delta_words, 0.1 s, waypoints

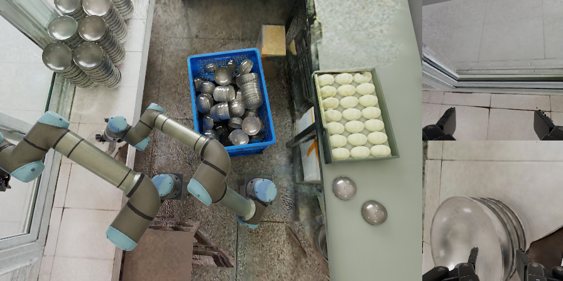R -590 1193 271, -53 85 -7, 84 53 8, 44. L -803 880 64, -45 85 -28, -4 29 96, 87. Camera 1314, -3 97 22, 100 3 0

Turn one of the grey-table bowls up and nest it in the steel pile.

R right 8 up 25 tipaway 0 open 5 L left 1 near 1 tipaway 0 open 1
